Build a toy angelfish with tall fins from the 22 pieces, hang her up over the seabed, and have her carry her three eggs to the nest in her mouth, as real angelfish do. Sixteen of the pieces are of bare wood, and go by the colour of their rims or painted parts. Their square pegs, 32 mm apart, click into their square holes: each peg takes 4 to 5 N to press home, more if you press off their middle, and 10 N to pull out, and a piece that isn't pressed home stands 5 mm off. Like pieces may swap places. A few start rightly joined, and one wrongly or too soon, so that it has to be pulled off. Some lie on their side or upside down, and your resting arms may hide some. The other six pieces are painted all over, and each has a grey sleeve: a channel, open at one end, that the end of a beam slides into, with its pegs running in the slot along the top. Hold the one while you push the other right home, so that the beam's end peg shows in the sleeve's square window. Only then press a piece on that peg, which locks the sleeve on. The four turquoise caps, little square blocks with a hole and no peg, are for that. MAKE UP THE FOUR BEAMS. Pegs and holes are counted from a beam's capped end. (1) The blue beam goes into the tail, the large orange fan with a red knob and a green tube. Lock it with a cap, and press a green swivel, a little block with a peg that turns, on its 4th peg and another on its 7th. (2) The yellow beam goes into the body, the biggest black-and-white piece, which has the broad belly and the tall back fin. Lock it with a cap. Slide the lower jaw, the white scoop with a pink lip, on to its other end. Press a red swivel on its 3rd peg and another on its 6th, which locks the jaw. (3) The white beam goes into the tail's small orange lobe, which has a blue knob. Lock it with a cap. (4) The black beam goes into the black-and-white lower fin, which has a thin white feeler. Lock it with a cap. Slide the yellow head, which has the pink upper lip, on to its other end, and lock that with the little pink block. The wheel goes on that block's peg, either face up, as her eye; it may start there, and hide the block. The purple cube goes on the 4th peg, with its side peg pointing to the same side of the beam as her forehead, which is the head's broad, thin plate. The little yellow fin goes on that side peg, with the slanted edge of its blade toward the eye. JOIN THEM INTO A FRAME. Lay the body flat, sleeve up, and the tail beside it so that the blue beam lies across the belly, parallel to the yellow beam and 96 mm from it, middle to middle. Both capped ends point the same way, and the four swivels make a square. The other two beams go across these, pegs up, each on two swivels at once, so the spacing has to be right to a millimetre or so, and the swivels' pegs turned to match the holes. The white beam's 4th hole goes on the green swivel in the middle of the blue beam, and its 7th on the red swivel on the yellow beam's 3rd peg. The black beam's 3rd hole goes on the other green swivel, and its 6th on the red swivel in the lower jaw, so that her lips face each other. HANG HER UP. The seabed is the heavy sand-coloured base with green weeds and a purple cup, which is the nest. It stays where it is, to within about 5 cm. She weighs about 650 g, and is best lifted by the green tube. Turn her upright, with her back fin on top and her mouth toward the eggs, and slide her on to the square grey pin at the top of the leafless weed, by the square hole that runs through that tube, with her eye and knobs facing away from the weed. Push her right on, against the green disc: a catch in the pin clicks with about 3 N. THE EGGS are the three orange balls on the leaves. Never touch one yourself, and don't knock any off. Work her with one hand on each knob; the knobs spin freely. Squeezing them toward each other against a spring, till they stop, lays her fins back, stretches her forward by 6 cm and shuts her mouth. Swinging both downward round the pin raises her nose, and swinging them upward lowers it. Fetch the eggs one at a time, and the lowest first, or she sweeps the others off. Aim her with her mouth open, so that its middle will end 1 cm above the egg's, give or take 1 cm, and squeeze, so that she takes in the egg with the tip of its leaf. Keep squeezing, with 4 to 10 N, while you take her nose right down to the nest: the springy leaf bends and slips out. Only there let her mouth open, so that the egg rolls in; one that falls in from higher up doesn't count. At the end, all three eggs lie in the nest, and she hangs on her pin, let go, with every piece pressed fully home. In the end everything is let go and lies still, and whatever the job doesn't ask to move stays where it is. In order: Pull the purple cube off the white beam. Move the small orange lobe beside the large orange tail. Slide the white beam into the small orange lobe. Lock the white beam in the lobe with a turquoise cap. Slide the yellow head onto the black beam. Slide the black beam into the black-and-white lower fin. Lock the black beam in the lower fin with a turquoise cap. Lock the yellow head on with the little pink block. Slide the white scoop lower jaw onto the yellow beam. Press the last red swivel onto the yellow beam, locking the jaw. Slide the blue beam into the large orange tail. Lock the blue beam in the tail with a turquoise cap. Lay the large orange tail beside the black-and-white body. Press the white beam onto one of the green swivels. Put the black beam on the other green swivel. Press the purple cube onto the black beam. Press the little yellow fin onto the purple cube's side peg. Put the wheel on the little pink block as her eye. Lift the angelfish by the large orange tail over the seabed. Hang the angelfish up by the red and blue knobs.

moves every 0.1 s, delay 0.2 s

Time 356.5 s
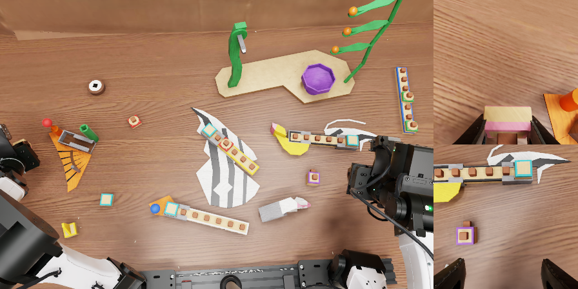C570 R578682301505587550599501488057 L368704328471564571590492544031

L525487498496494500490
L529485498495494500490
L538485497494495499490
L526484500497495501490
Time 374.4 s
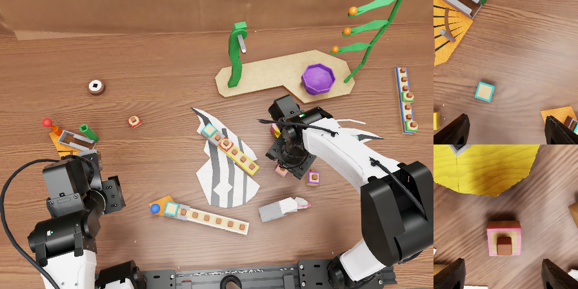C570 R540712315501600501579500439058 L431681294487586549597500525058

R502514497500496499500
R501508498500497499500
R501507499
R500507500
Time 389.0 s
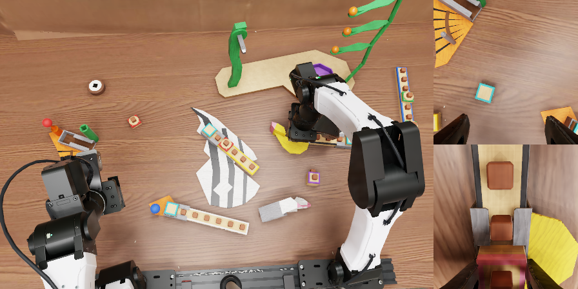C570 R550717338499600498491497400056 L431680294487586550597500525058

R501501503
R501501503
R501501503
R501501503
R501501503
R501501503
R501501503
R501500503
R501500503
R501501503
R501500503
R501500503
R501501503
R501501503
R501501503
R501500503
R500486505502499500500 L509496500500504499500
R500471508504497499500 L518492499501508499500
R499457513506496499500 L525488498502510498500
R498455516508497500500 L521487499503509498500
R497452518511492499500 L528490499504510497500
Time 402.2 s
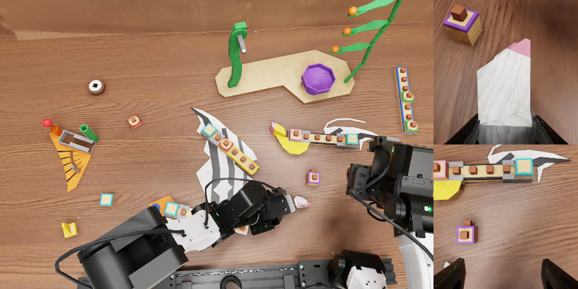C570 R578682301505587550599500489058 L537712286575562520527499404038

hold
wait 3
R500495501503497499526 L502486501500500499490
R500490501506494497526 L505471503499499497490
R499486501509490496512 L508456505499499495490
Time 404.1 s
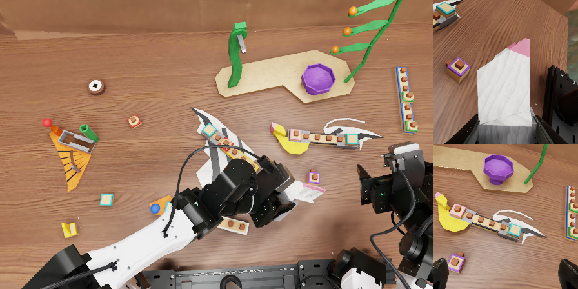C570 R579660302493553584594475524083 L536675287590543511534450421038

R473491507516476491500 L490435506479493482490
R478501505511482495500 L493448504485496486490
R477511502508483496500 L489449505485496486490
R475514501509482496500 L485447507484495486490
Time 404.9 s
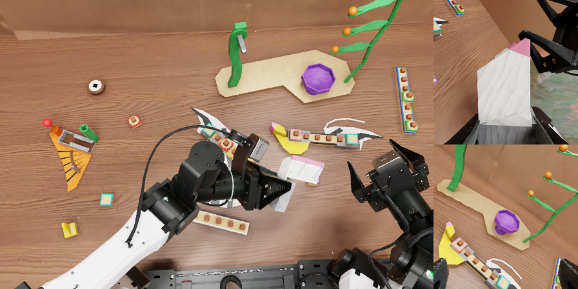C570 R568652305471527592576449540083 L527653293597523513526419447038

R479516498506486498500 L473478506487498488490
R477514499508484496500 L468489508484498488490
R480516498505486497500 L472493507486498491490
R479516497506486497500 L472493505484499490490
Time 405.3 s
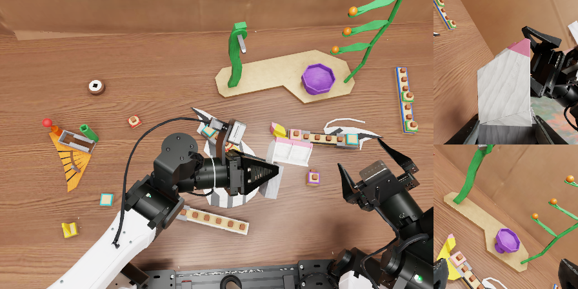C570 R563652305462519590569441542083 L519648298598512518519412457038

R477514498509485495500 L468491507484498488490
R480515498506487497500 L473493506485498491490
R480517498506486497500 L478503503482499491490
R478516497509485495500 L480510503482498489490
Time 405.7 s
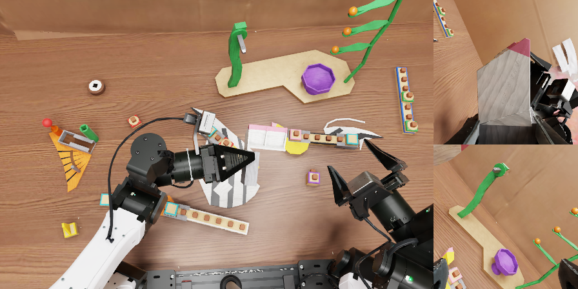C570 R557651304450510586558431542083 L509648303598502522509405470038

R473517496510482494500 L484520504482498492490
R472518495510482494500 L491528502482499496490
R473518496510482494500 L496525500488500498490
R474519496510482494500 L497522501494500498490
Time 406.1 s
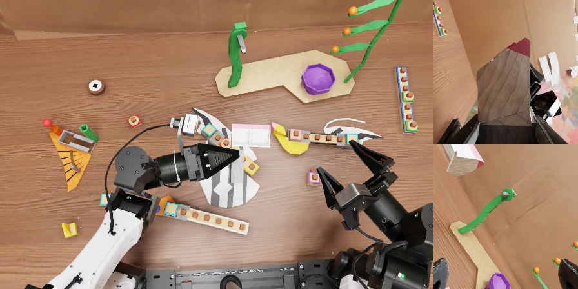C570 R550650303438502578547421539083 L505653303597496523501402481038

R474519496510483493500 L497514502496499499490
R475523497508483493500 L497507502496499500490
R475522498508483493500 L497499502
R475522498508483493500 L498498502
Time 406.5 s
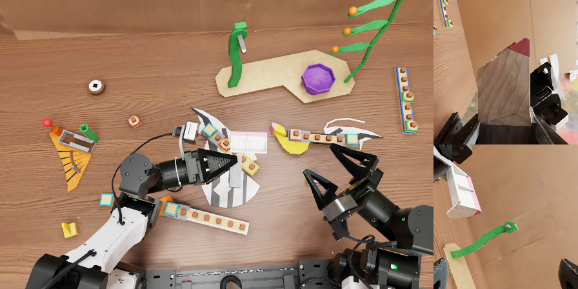C570 R541649300424494564533410529083 L505659303597496523500401486038

R475523497509483492500 L497497502
R474523496509483492500 L497498502
R474523495510484492500 L498497502
R474522494510484491500 L498498502
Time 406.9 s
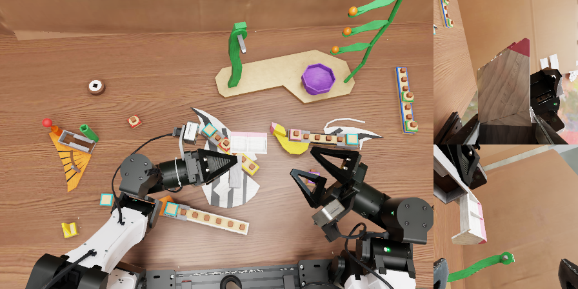C570 R533649299413491548520404519083 L505659303597496523499401486038

R475522494511484491500 L497498502
R475518493514483491500 L497498502
R475514492516483491500 L498497502
R474510492518483491500 L497498502
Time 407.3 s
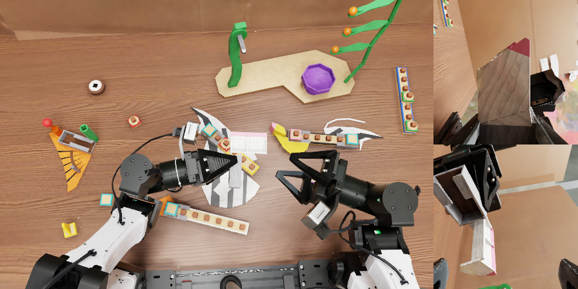C570 R525653298405493530510401509083 L505659303597496523499401486038

R478510492521483491500 L497498502
R482514494521483492500 L498498502
R488514494516487494500 L497498502
R488512494511491496500 L497498502
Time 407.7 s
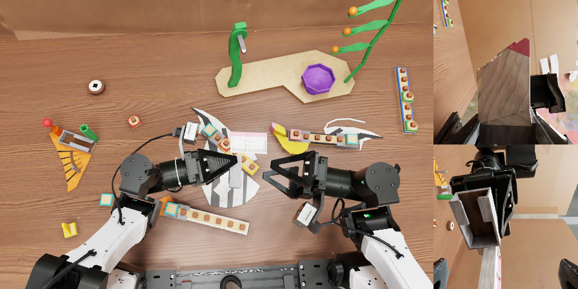C570 R518656297401498513501400495083 L505659303597496523499401486038

R488509494508494498500 L497498502
R488510497505496498500 L498498502
R491509499503498499500 L498498502
R491507500 L498498502
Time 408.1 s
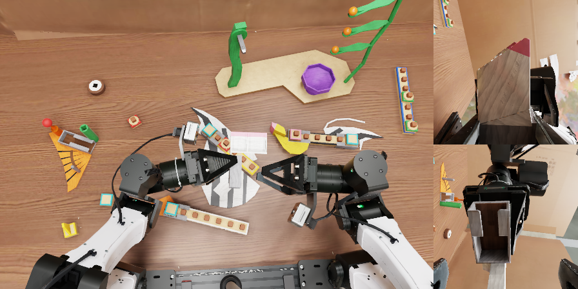C570 R515659295400501504499401485083 L505659303597496523499401486038

R491507501 L498498502
R490509502 L498498502
R490510503 L498498502
R492510503 L499498501
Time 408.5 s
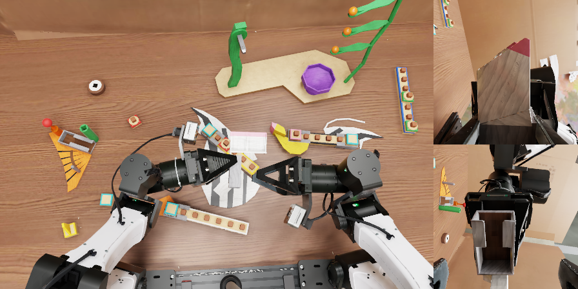C570 R513659295400500502499401483083 L505659303597496523499401486038

R495509502 L499498501
R497507501 L500498500
R497507501 L500498500
R497507500 L500498500
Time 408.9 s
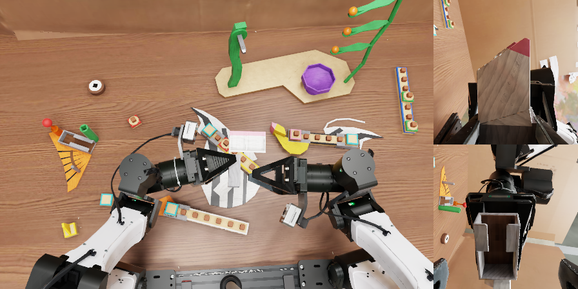C570 R512660296400500503499401483083 L504659304597496524499401487038

R497507500 L500498500
R497507500 L500498500
R497507500 L500498500
R497507500 L500498500
R498507500 L500498500
R499506500 L500497500
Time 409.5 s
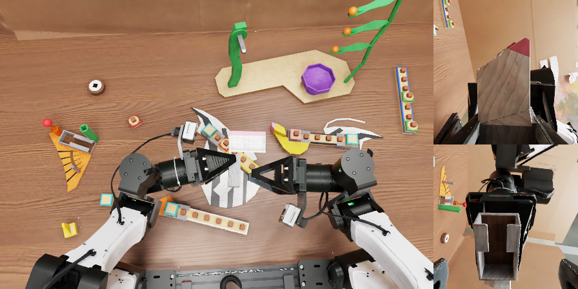C570 R511660296400500503499401483083 L504659304597496524500401487038

R500506499 L500497500
R500506498 L500497500
R500505498 L500498500
R500505498 L500498500
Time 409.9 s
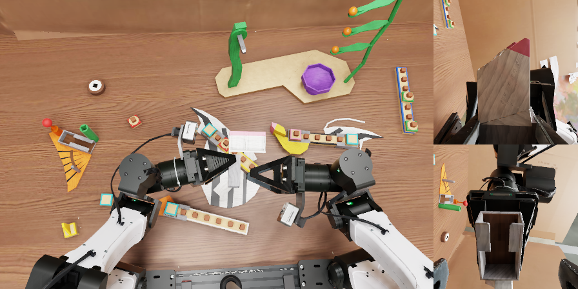C570 R511660296400500504499402483083 L504659303597496524499401487038

R500505498
R500505498
R500505498
R500505498
R500505498
R501505498
R501503499
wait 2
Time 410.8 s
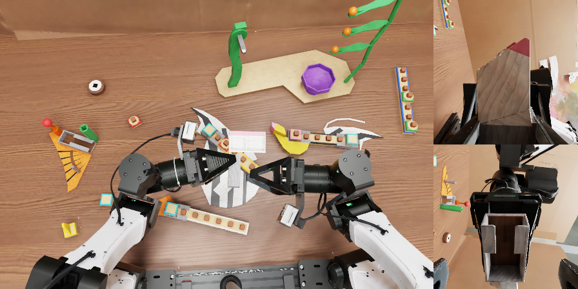C570 R511661296400501504499401484083 L504659303597496524499401487038

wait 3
R497500497
R493499494
R488499496
R487498499
R488498502
R489498504
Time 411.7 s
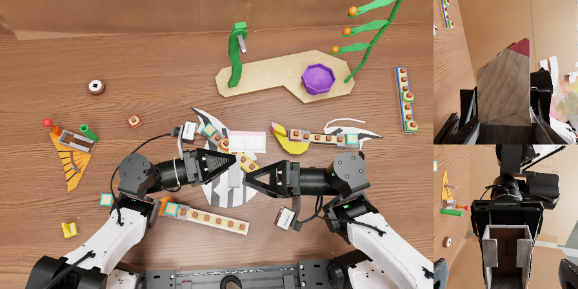C570 R508662294400501502499401484083 L504659303597496524499401487038

R490496505
R490495505
R492493505
R493492505502502501500
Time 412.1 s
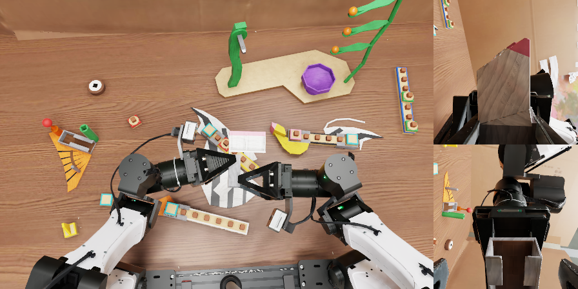C570 R504664293400502503497401486083 L504659303597496524499401487038

R493490505503502501500
R494490505503501501500
R495490506
R496490506
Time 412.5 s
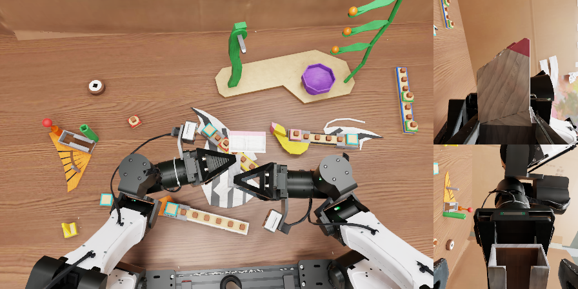C570 R503664293400503504497401486083 L504659303597496524499401487038

R496488505503501501500
R497487504503500502500
R497487504503500502500
R497487504503500502500
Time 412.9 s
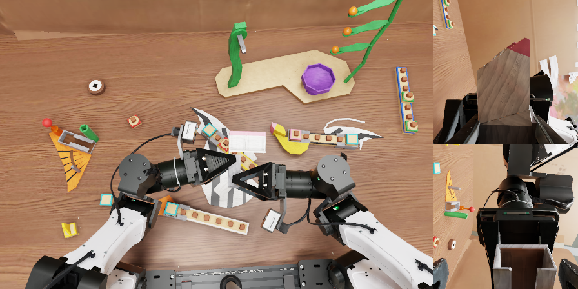C570 R503665294400503504496401486083 L504659303597496524499401487038

R497487504503500502500
R497487504503500502500
R497488504503500502500
R497488504
R497488504
R497488503
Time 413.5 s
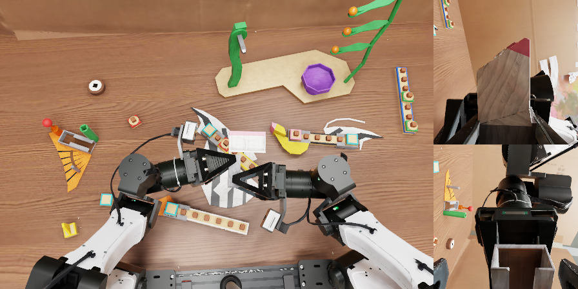C570 R503664294400503504497401486083 L504659303597496524499401487038

R497488503
R497488503
R497488504
R498488504
R498489504
R498489503
R498489503
R498489503
R498489503
R497486505
R497484505
R498489503
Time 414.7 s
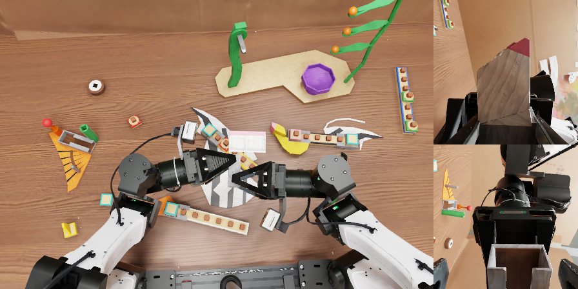C570 R502662294400502504498401484083 L504659303597496524499401486038

R499494501
R500495500
R500495500
R500495500
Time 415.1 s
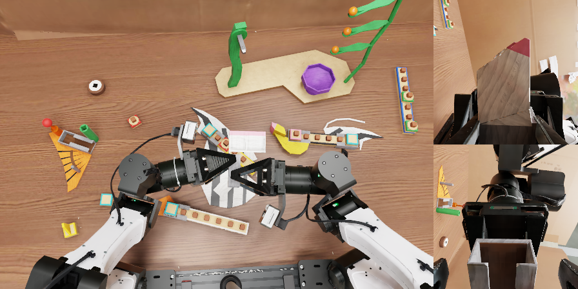C570 R502661295400501504498401484083 L504659303597496524499401486038

R500495500
R500495500
R500495500
R500495500
R500495500
R500497500
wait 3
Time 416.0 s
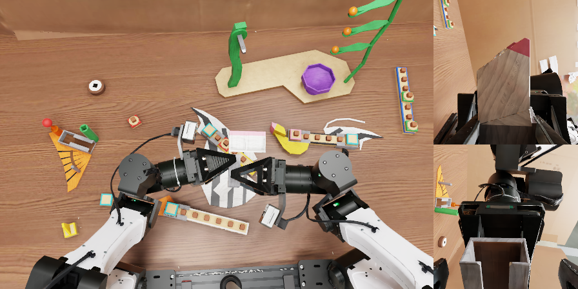C570 R502660295400501504498401483083 L504659303597496524499401486038

R500501499
R501503498
R501503498
R501503498
R501503498
R501503498
R501503498
R501503498
R501504498
R500505498
R500505499
R500505499
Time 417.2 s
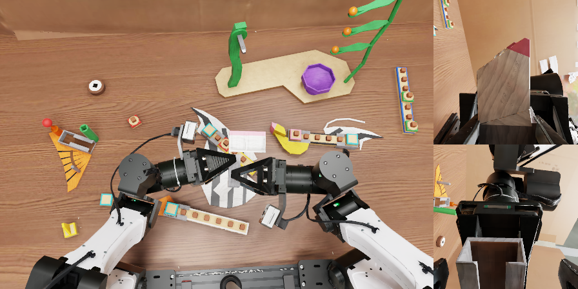C570 R502659295400500504499402482083 L504659303597496524499401486038

R500506499
R501505499
R500505499
R501508498
R501511498
R501511498
R501512499497500498500
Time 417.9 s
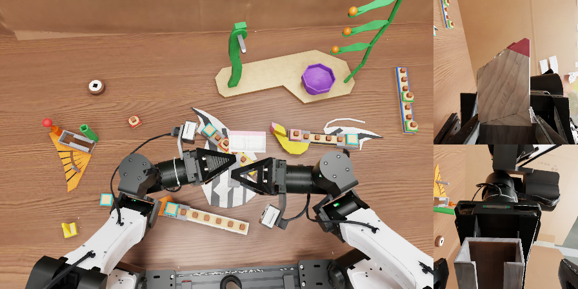C570 R502659295400499504500402481083 L504659303597496524499401486038

R500511499496500498500
R500511499496500498500
R500511499496500498500
R500511499497500498500
R500511499497500498500
R500511499496500498500
R500511499496500498500
R500511499496500498500
R500511500496500498500
R500511499497500498500
R500510500497500498500
R500510500497500498500
R500510500497500498500
R500509500497500498500
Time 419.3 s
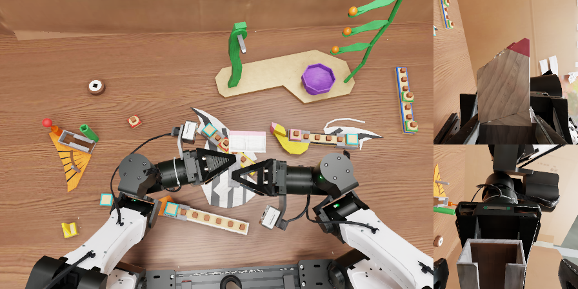C570 R502659295400500504499402481083 L504659303597496524499401486038

R500509500497500498500
R500508500
R500508500
R500508500
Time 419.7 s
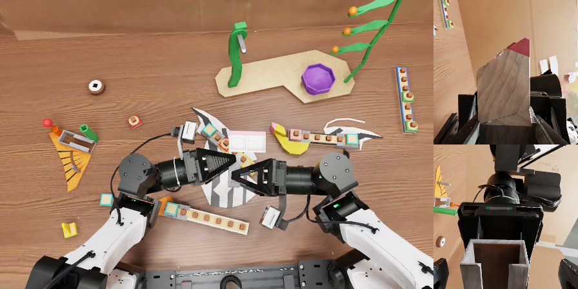C570 R502660295400500504499402482083 L504659303597496524499401486038

R500507500
R500507500
R500507500
R500507500
R500507500
R500506500
R500504500
hold
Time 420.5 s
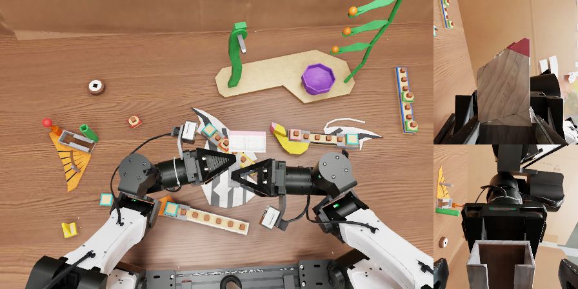C570 R502661295400501504498401484083 L504659303597496524499401486038

hold
hold
R500500499500500500460
R500500499500500500460
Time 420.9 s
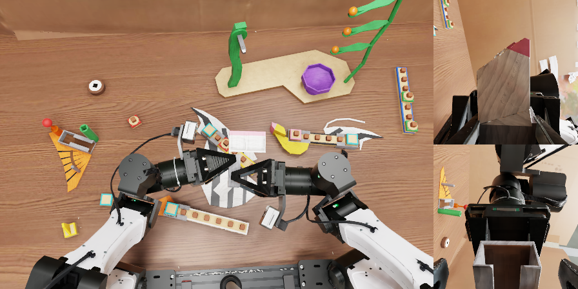C570 R502662295400502504498401484083 L504659303597496524499401486038

R500500500500500500460
R500499500501500500460
R501501500500500500463
R501501500500501500463
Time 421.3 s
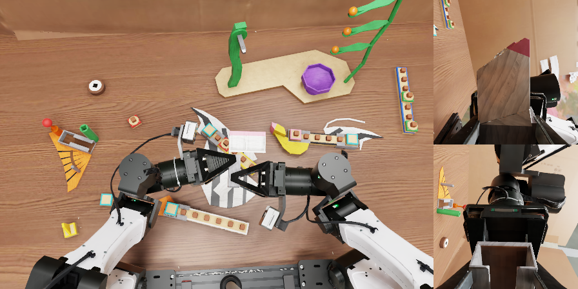C570 R502661295400501504498401483038 L504659303597496524500401486038

R501501500500501500463
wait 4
L500499500500500500519
L500499500500500500519
L500499500500500500516
R499495502
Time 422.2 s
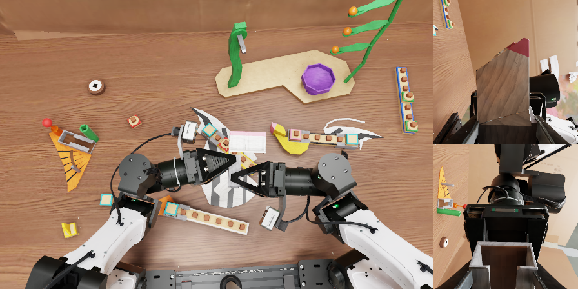C570 R502663294400502505497401485038 L504659303597496524499401486055

R499495502
R499495502
R499495502
R499495502
R499495502
R499495502
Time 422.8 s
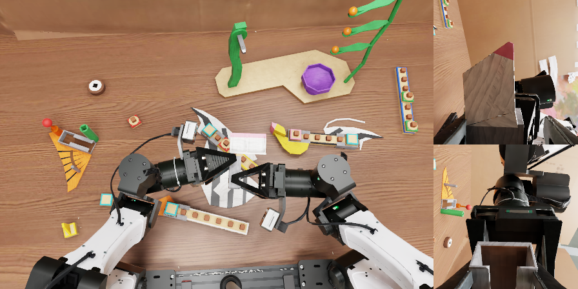C570 R502663294400502505497401485038 L504659303597496524499401487056

R499495502
R499495502
R499495502
R499495501
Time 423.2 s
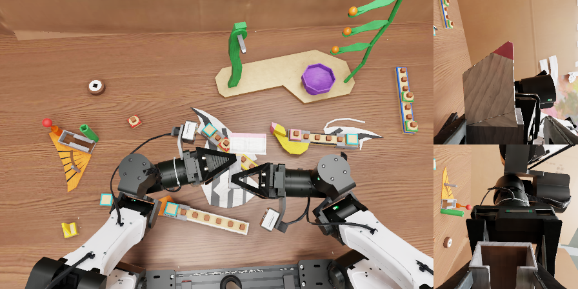C570 R502663294400502505497401485038 L504659303597496524500401486056

R499495501
R499496501
R499496501
R500496501
R500496501
R499497500
R499497500
R500497500
R499497500
R499497500
R500497500
R500497500 L485498498
R499497500 L471495495500499501500
R499497500 L470495492
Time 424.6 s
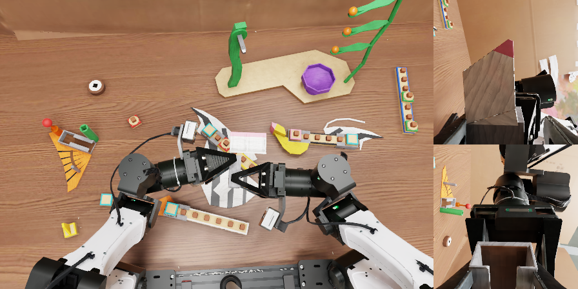C570 R502663295400502506497401484038 L503658304597496525500401486056

L480493499495500506500
L490497509486500512500
L494489524492498515506
L495481535503498516506
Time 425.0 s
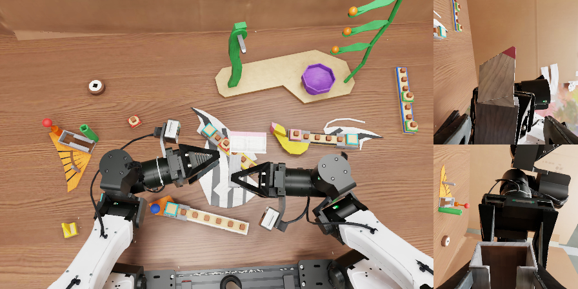C570 R502662295400502506497401483038 L495659306596511527509401509057

L495490543503497518500
L495502548499495519500
L494505550498495520500
L494507550495495521500
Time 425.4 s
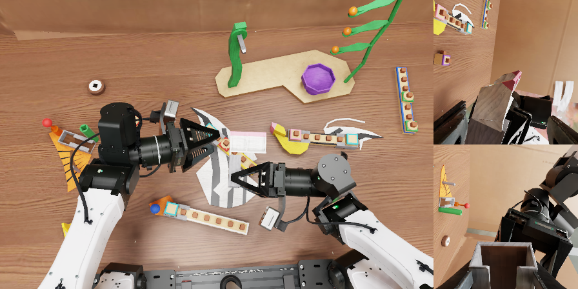C570 R502662295400502506497401483038 L494655315592528526524405519061

L495510550494495521500
L496514550493495521500
L496521546491495521500
L497528542489495521500
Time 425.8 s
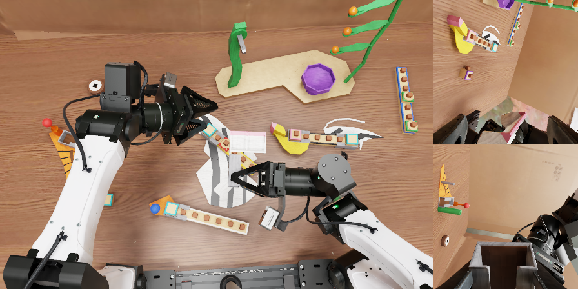C570 R502662295400502506498401483038 L491656332581553525543417535061

L496537535488495520500
L496543530487494520500
L497548522486494521500
L498550516485494521500
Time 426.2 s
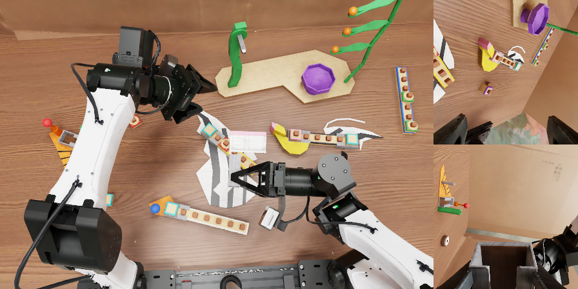C570 R502662295400502506498401483038 L490663341569569520555431547061

L497552511484493521500
L496553508484492521500
L496554505484492521500
L497554503484492522500
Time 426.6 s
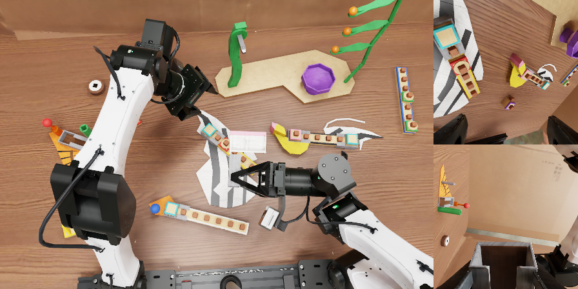C570 R502662295400502506498401483038 L490677345553584510565452559061

L497554502483492522500
L496554502484491522500
L496541503489493516500
L495537501490493515500
